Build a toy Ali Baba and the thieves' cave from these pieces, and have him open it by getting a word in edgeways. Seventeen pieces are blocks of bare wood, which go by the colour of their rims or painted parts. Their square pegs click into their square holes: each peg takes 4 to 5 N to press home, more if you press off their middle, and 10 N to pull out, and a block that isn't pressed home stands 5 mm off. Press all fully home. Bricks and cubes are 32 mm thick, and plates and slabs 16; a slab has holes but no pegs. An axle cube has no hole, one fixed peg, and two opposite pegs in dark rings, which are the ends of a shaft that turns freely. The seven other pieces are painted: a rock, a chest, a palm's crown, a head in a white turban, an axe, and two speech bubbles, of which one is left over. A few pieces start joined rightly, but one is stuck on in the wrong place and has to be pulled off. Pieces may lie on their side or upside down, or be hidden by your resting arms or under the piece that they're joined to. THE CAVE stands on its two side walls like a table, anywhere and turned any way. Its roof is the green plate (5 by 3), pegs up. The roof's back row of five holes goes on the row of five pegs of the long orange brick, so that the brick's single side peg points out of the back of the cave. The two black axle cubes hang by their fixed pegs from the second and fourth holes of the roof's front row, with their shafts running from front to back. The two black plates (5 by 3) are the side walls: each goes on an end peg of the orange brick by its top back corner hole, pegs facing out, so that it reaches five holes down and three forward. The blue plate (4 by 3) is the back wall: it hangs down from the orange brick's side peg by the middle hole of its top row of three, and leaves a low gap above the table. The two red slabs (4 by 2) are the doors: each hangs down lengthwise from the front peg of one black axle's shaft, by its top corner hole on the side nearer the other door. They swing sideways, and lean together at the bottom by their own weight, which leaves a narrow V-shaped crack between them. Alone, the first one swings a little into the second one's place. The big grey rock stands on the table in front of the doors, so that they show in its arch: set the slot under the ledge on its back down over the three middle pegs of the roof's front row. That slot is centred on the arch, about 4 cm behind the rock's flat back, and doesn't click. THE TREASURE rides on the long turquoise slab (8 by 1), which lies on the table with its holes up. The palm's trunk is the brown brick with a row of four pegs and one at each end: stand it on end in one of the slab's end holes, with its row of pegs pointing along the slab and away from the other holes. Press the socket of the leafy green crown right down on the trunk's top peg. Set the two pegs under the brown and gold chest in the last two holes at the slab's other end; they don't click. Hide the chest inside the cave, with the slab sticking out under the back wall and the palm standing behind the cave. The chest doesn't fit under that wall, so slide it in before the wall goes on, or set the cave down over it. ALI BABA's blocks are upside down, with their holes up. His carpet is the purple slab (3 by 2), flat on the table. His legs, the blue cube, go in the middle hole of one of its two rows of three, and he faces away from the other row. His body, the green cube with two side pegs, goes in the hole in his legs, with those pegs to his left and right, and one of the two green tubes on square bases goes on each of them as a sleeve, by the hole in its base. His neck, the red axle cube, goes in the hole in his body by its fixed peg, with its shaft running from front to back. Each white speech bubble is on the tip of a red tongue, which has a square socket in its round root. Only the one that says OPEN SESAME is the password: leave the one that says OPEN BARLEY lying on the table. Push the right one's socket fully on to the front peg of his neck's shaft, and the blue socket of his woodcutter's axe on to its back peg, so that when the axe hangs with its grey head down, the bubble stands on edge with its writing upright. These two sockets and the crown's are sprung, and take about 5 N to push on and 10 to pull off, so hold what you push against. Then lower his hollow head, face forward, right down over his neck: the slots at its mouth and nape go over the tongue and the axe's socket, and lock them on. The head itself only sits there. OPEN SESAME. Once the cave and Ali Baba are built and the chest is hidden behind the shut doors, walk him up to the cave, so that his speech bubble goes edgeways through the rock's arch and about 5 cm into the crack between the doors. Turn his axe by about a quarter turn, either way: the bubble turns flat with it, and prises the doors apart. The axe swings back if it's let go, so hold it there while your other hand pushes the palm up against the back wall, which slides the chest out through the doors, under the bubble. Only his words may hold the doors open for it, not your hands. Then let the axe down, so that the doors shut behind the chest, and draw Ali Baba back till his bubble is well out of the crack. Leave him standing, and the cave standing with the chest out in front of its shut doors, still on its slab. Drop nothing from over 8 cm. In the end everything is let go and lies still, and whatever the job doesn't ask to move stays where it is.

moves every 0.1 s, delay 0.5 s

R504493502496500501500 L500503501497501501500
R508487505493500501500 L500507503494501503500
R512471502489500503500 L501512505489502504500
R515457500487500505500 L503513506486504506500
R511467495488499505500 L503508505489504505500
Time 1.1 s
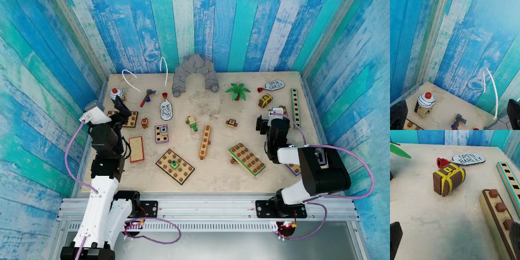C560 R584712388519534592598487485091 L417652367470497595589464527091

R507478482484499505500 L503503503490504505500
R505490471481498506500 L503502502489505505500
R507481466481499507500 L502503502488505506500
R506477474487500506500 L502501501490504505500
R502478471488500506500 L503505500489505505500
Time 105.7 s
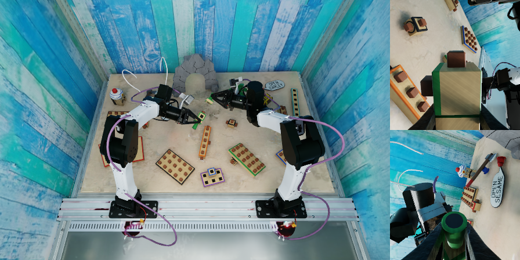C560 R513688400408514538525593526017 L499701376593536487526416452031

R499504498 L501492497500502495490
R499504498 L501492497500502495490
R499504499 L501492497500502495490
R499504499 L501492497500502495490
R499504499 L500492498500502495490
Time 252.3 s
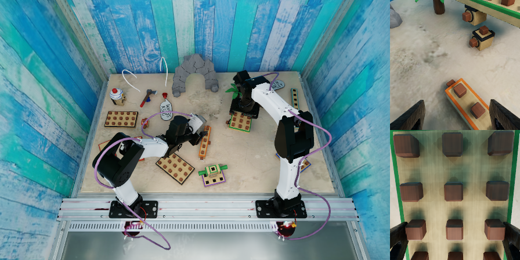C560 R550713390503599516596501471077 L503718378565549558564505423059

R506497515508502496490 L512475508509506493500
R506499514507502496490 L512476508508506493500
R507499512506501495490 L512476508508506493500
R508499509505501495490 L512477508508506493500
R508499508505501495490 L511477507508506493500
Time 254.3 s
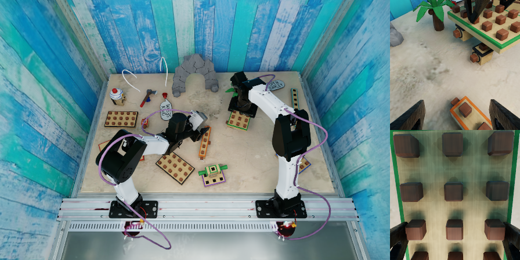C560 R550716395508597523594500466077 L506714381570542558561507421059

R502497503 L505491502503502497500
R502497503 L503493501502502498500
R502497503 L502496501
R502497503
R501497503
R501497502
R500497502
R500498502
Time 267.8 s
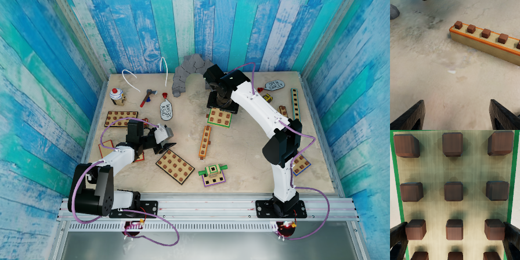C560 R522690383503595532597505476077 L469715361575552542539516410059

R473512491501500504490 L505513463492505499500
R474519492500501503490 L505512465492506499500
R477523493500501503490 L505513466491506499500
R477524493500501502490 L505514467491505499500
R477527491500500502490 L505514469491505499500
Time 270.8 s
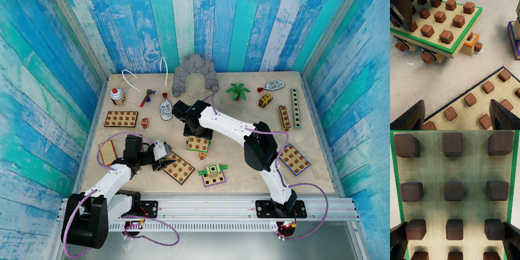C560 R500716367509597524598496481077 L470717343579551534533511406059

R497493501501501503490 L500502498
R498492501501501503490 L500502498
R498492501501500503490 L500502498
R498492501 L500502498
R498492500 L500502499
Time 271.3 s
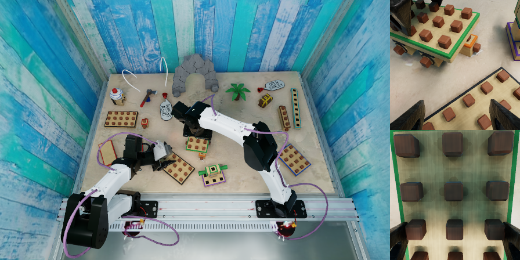C560 R499717367508597525598497481077 L470717343579551533532510406059

R498492500 L500502499
R499492500 L500502499
R499492500 L500502499
R499492500 L500502498
R498492500 L500502499
R499492500 L500502499
R499492500 L500502499
R499492500 L500502499
R499492500 L500502499
R499492500 L500502499
R499492500 L500502499
R499493500
R499493500
R499493500
R499495500
R499495500
R499495500
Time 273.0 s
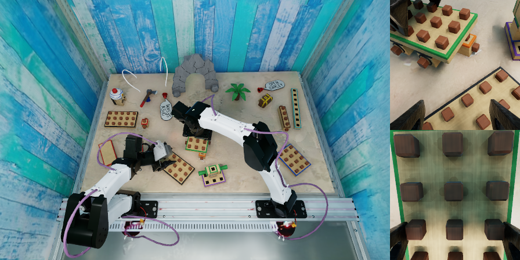C560 R499717367507596525598498480077 L470718343580551532532510406059

R499495500
R499495500
R499495500
R499495500
R499495500
R499495500
R499496500
R499497499
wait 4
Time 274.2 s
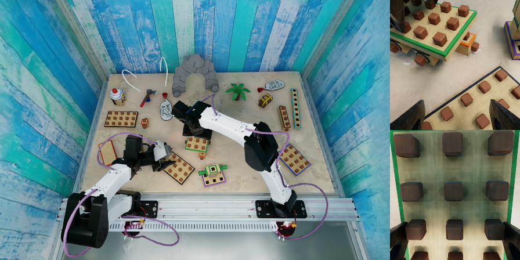C560 R498716367506596526598499480077 L470718342580551532532509406059

R499503500
R499506499500501500490
R499507500
R500510499
R500511499
R499511499
R498508500
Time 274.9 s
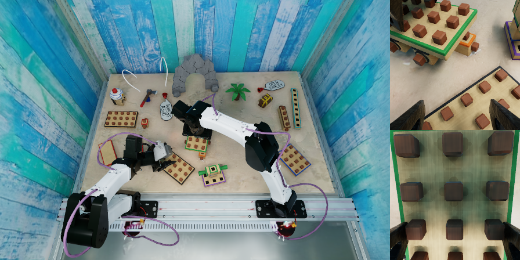C560 R498715367505596526598500481077 L470718342580551532532509406059

R498506501
R499506500
R500506499
R500505499
R500505499
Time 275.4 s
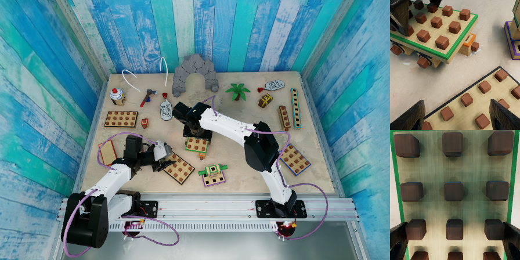C560 R498718367505596526598500480077 L470718342580551532532509406059

R500504499
R500504499
R500504499
R500504499
R500504499
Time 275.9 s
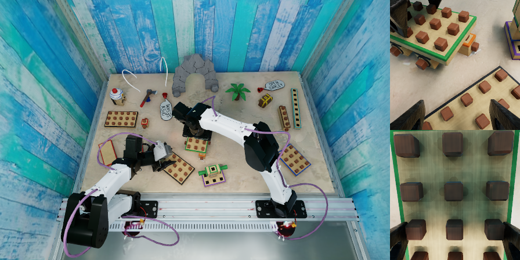C560 R498718367505596526598500480077 L470718342580551532532509406059

R500504499
R500504499
R500504499
R500504499
R500504499
R500503499
R500503500
R499503500
R499503500
R500503500
R500503500
R500503500
R500503500
R500503499
R500503499
R500503499
R500502500
R500502500
R500502500
R500502500
R500502500
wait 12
R499503500501501499490
R499504500
R499504500
R501504501
R502504502
R503504502
R503504502
R503504502
R503504502
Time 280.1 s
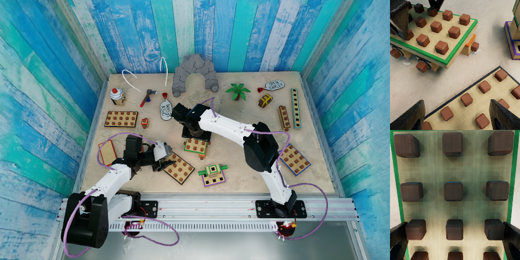C560 R497719366505596526598501479077 L470718342580551532532509406059

R503504502
R503504502
R502504501
R502504501
R502504501
R502504501
R502504501
R502504501
R502503500
R501502500
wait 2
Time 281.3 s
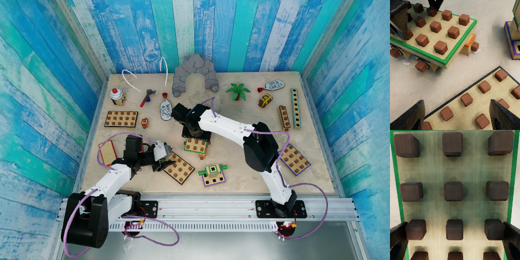C560 R497719367505596527598501479077 L470718342580551532532509406059

hold
R501500500
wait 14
R501499501
R501500502
R501499502
R501499502
R501499502
R501499502
R501499502
hold
hold
R499501500500499499490
R499502500
R499503501500498499490
R499505501
R500506501499499499490
R500507500
R500507500
R499505500
R499504500
R499504500
R499504500
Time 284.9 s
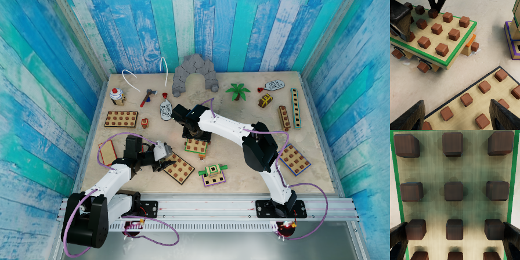C560 R498720367507596527598499479077 L470718342580551532532509406059

R499504500
R499504500
R499503500
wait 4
R501502499
R502504497499500502490
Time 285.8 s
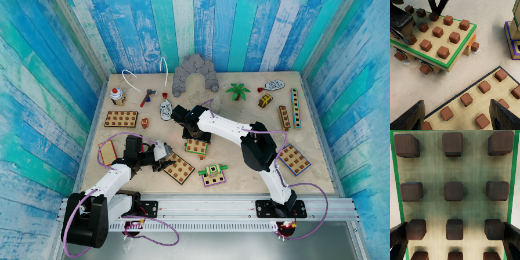C560 R498722367507596526598498479077 L470718342580551532532509406059

R502506497499501503490
R502507495499500504490
R503509494498500504490
R503511494497500504490
R504514493496501503490
R504516493495501501490
R504519492494501500490
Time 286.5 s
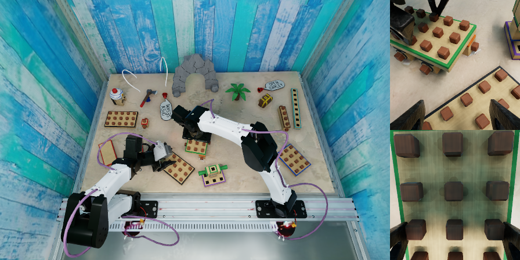C560 R498722367506596527598500480077 L470718342580551532532509406059

R504521491493500500490
R505523490493500499490
R505525490492501499490
R505525490492501499490
R505525490492501499490
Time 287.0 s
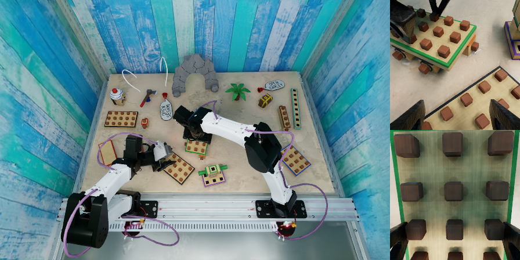C560 R498721367503596529598503480077 L470718342580551532532509406059

R505524490492501499490
R505524490492501499490
R505524490492500499490
R505524490493501498490
R505524490493501498490
R505524490493501498490
R505524490493501499490
R505524490493501499490
R505524490493501498490
R505524490492501498490
R505524490492501498490
R504517493495500499490
R503510495497500499490
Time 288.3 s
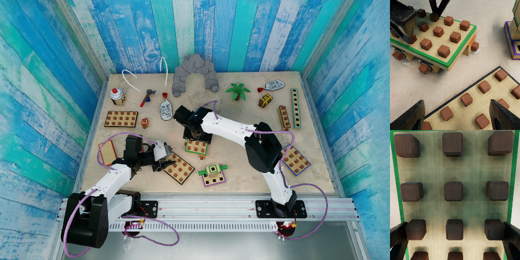C560 R498722367502596529598504480077 L470718342580551532532509406059

R502506497498500499490
R501501499500500500490
R501502499
R501502499
R501502499
R501502499
R501502499
R501502499
R501502499
R501502499
R501500499499500499515
R501498498499500500515
R501498498499500500513
R502499498
R501499498
R501499498
R501499498
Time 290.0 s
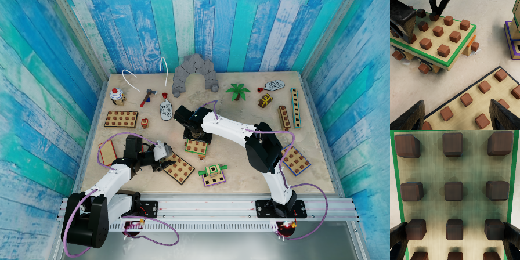C560 R498721367501596530598505481090 L470718342580551532532509406059

R501499498
R502499498
R502499498
R502499498
R501499498
R501499498
R501499498
R501499498
R501499498
R501499498
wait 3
R499490497 L494495505501497501500
R499480494 L489490510502495501500
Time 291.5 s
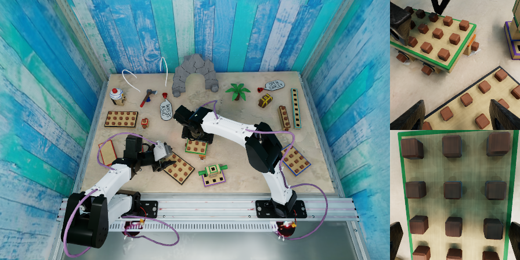C560 R498721367502596529598504481090 L470718342580551532532509406059

R498471491 L485486514503494501500
R500466489 L482480518505493501500
R504466489499499500500 L484478518506494501500
R506468488497497500500 L487479515506496501500
R511475491494492500500 L492484510505498500500
R515483494491488500500 L496487507505499500500
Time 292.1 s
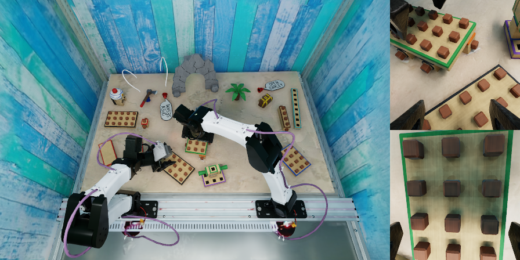C560 R498719367502596529598503481090 L469718342579552532533508406059

R517491496490486500460 L498488505504500500500
R518495500490487501460 L498488505504500500500
R511494499493489502460 L498488505504500500500
R506497496494491502460 L498488506505500500500
R503499494495492502460 L498487507505500500500
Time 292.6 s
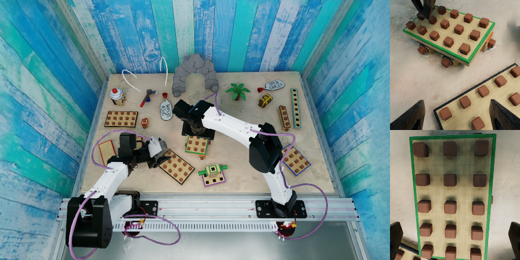C560 R500712365504597524599500486090 L465715347576552539540510409059

R503502495496494502479 L498487507505499500500
R504503495496495502500 L498487507505499499500
R504506496497497502500 L498487507505499499500
R502507496498498502500 L498488507504499499500
R500507497 L498488507504499500500
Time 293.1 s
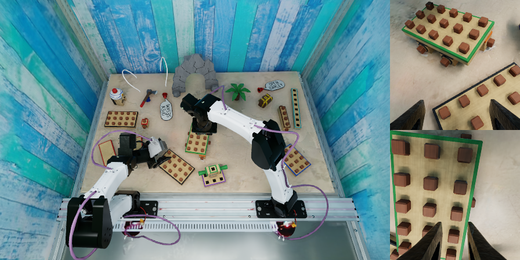C560 R505713366502599515600498496002 L465715346576553538539510409059

R498504499500499503500 L498488507504500500500
R497502499501499503500 L498488507504499500500
R497500500501499503500 L498488507504499499500
R498500499501499503500 L498488507504499499500
R498499499501499503500 L498488507504499499500
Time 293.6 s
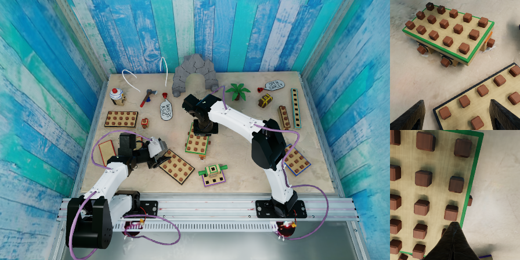C560 R507715365503599511600497499000 L465715346576553539539510409059

R498499499500499503500 L498488507504499500500
R498498499501499503500 L498488507505500500500
R498497499501499503500 L498489506504500500500
R498497499501499503500 L498490505504500499500
R498497499501499503500 L499491505503500499500
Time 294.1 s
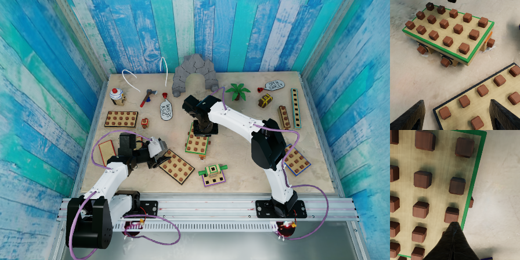C560 R506716366503599512600497500000 L465715346576553538539510409059

R498497499501499503500 L499491505503500500500
R498497499 L499491505503500500500
R498497499 L499491505503500500500
R498497499 L499492504503500500500
R498496499 L499492504503500500500
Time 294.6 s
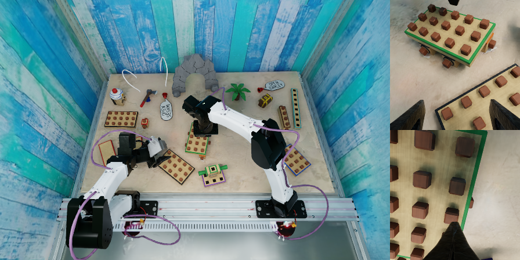C560 R506716366503599512600497500000 L464714347576552539540511409059

R498495499 L499492504503500500500
R498495500 L499492504503500500500
R499498500 L499492504503500500500
L499493504
L499495502
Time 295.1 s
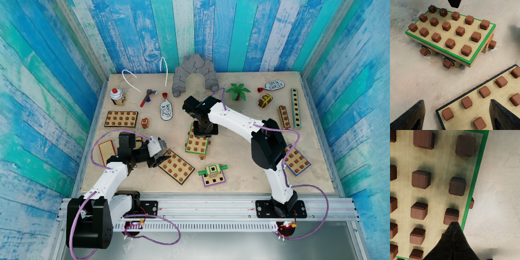C560 R506717365502599512600498500000 L464714347576552539540511409059

L499498501
hold
hold
R500504499
R500506499
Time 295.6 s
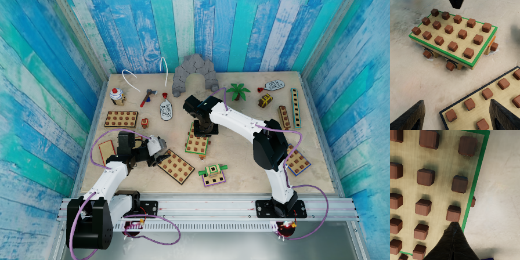C560 R506716365500599513600500501000 L464713348576551540540513409059

R500507499
R499507500
R498507502
R498505502
R498505502
R499506501
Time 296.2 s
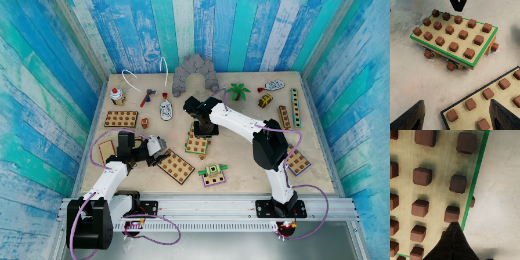C560 R506717365501599512600499501000 L464712348576551540540513409059

R500505501
R500504501
R500504501
R500504501
R500504500
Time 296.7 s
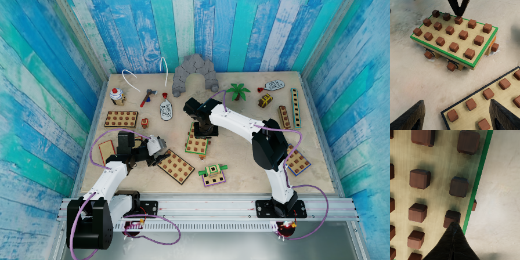C560 R506719365500599512600500501000 L464712348576551541540513409059

R500504501
R500504501
R500504501
R500504501
R500504500
R500504500
R500504500
R500504500
R500507501
R500507501
R500506501
R500506501
R500518502
R500521503
R500524503
R500527503
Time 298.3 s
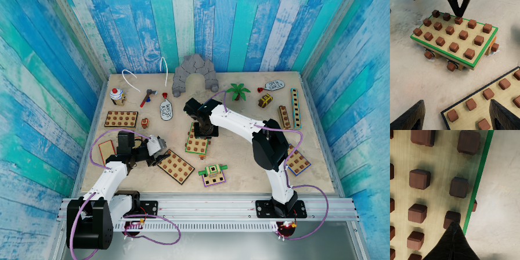C560 R506719365500599513600500501000 L464712348576551541540513409059

R500529504498501498500
R500532504497501498500
R500535504497501497500
R500538505497501497500
R500540505498501497500
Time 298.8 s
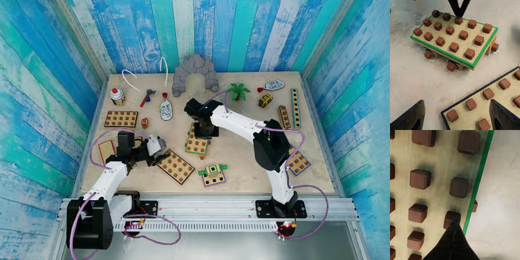C560 R506719365498599514600502501000 L464712348576551541540513409059

R500542505498501497500
R500544506497501497500
R500546506497501497500
R500548506497501496500
R499550506497501496500
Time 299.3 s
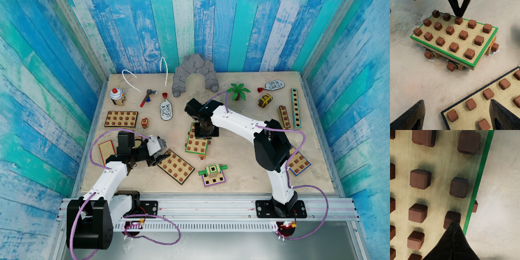C560 R506719365498599514600502501000 L464712348576551541540513409059

R500551506497501496500
R500552507497501496500
R499553507497501496500
R498553508497501496500
R499555508497501496500
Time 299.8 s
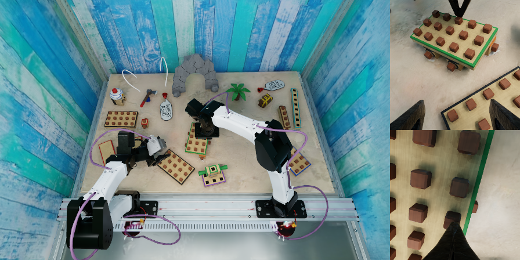C560 R506719365497599515600503501000 L464712348576551541540513409059

R499556508497501496500
R499557508497501496500
R498557508497501496500
R498557508497501496500
R498557509497501496500
R498557509497501496500
R498557509497501496500
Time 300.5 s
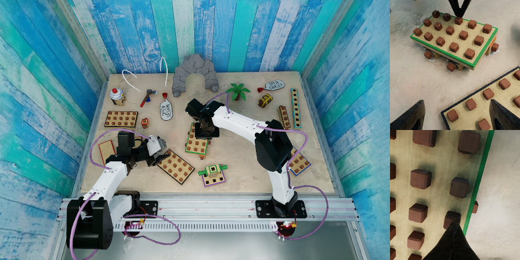C560 R506720365496599515600504501000 L464712348576551541540513409059

R500500500500500500500
hold
R502507499
R502508499
R502508499
R502508499
R502508499
R502508499
R502508499
R502508499
R502508499
R502508499
R502501499498500497540
R502494499497501497540
R503487500497501495540
R503481501497501495540
R504479500497501494534
R507481497496501493515
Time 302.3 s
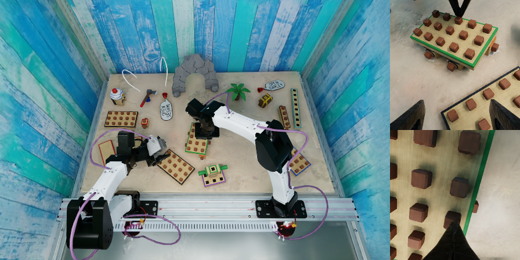C560 R506719365495599515600505502008 L464712348576551541540513409059

R508484496495501492500
R509486495495502492500
R509493495495502492500
R509498494496501493500
R509502495497501494500
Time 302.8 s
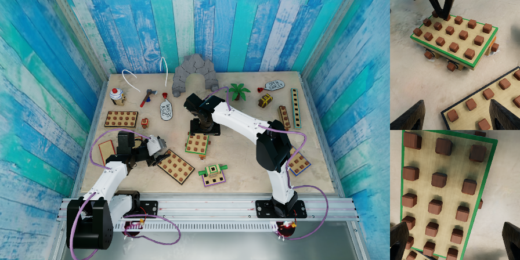C560 R504711367494599515600506502081 L464712348576551541540513409059

R507503496497501494500
R506503497498501495500
R506503497498501495500
R505502498498501495500
R505502498498501495500
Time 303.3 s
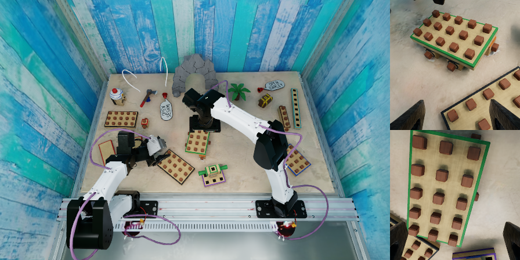C560 R504707366496599513600503502081 L464712348576551541540513409059

R505502498498502495500
R505502499499502496500
R504502499499501496500
R504502499499501496500
R504501499499501496500
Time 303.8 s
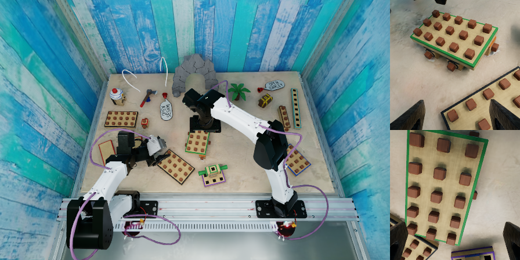C560 R505707366497599512600503502081 L464712348576551541540513409059

R504501499499501496500
R504501499499501496500
R504501499499501496500
R504501499499501496500
R504501500499501496500
R504501500500501497500
R504501500
R503500500
R503500500
R503500500
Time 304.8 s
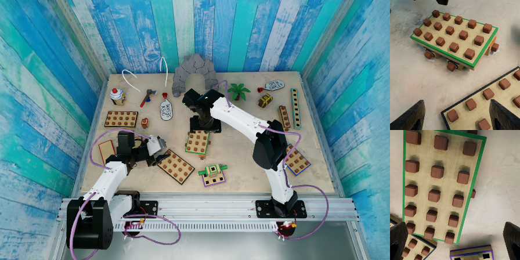C560 R505708365499599511600501502081 L464712348576551541540513409059

R503500500
R503500500
R503500500
R502500500
hold
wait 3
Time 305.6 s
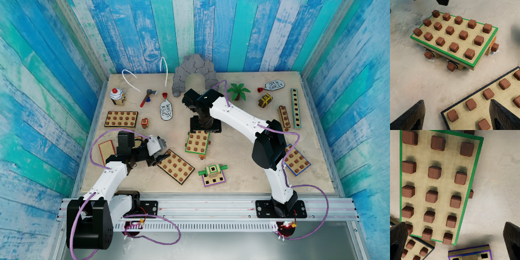C560 R506708366500599511600500501081 L464712348576551541540513409059

L508502492498501502460
L516505485496502504460
L523508475494502506460
L525514469491500508479
L516519473490497508493
L511525470488495510500
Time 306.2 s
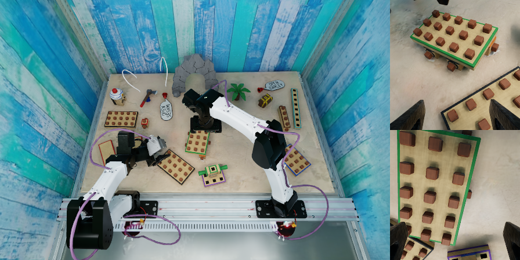C560 R506708366501599511600499501081 L464712348576551541540513409041

L509527468487494511500
L512526462488495512500
L504524473490494511500
L499524474490492512500
L497523472491493514500
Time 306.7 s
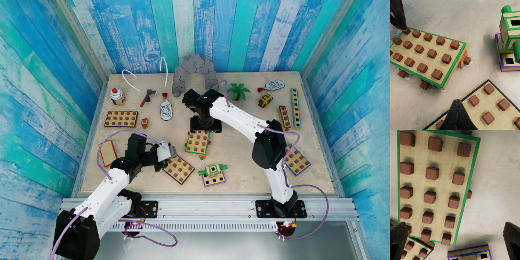C560 R506708366501599511600499501081 L476710338577555532529513405000

L501519462492496515500
L497516473494494513500
L494509477496494515500
L494500478498495518500
L496494481501497516500
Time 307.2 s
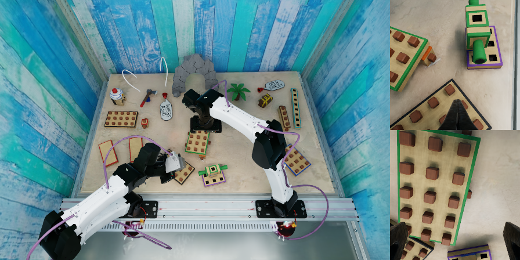C560 R506708366501599511600499501081 L483714322573565521522507403000

L496492487502499519500
L493496495502499524500
L498493501503502527500
L502491504504505527500
L506492514505507528500
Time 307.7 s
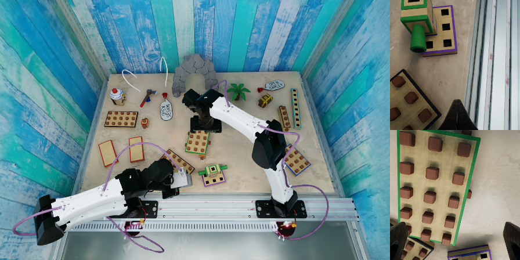C560 R506708366501599511600499501081 L485715307565575510513502401000

L509494521505509528500
L511498530506511526500
L509501537506511524500
L506503539506511522500
L503507541506511520500
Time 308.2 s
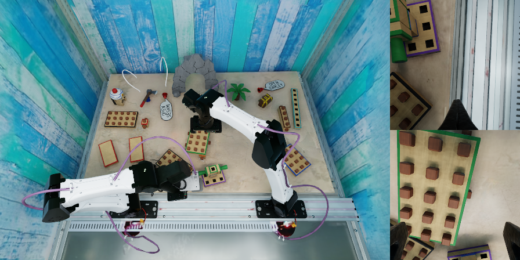C560 R506708366501599511600499501081 L489709303544590504505502400000

L501509542506511519500
L499511544506510518500
L496510534505509515500
L493511534505509515500
L492511537505509515500
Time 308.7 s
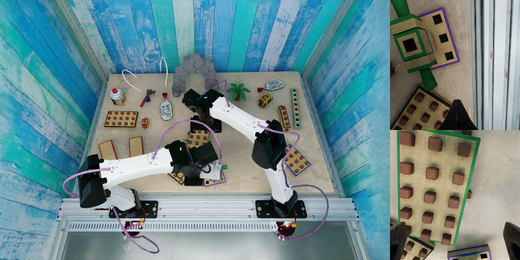C560 R506708366501599511600499501081 L501706316520598502492503400000

L491510530505507513500
L488510519504505511500
L486508506503504510500
L488507503503503509500
L488507503503502509500
